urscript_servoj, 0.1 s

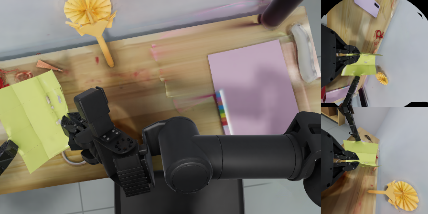R joints -52 -15 80 -111 -106 16 -55, 327 242 184, 33 68 -66, 50 -72 -48, 9. L joints 66 30 57 -141 99 43 11, 263 387 184, 72 -18 -67, 24 -84 48, 9. Camera 301 5 852, 8 6 -100, 0 -100 -6
servoj([-0.9002, -0.2636, 1.4025, -1.9430, -1.8429, 0.2782, -0.9550]) # right
rq_move(235) # right
servoj([1.1594, 0.5196, 0.9879, -2.4546, 1.7200, 0.7588, 0.1991]) # left
rq_move(235) # left

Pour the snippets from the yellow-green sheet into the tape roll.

servoj([-0.9141, -0.2650, 1.4135, -1.9364, -1.8549, 0.2676, -0.9520]) # right
rq_move(255) # right
servoj([1.1635, 0.5074, 0.9877, -2.4593, 1.7092, 0.7594, 0.1919]) # left
rq_move(255) # left
